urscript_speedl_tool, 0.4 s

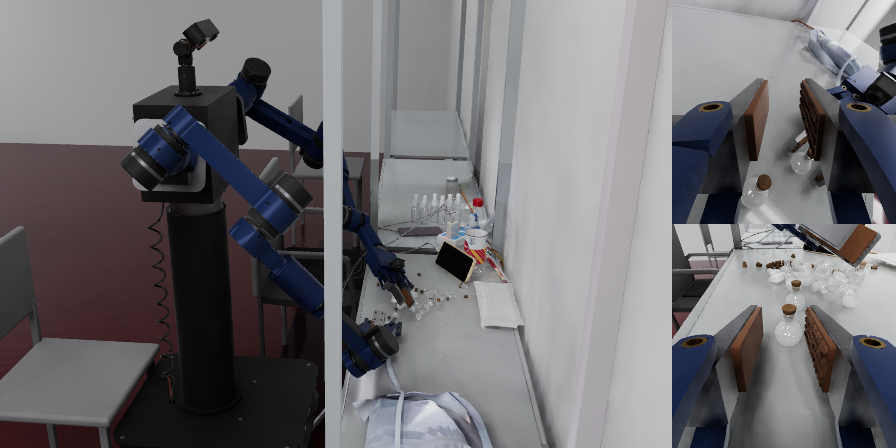R 126 838 1591, 27 21 94, 96 0 -28, 28. L 172 793 1620, 31 30 -90, -80 -43 -42, 21. Camera 858, 0 34 94, 100 0 0

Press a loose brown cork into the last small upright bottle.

speedl(in_tool([0.061, -0.007, -0.003, -0.01, 0.00, 0.01]), a=5) # right
rq_move(158) # right
speedl(in_tool([0.046, -0.087, -0.024, 0.36, -0.57, -1.28]), a=5) # left
rq_move(180) # left
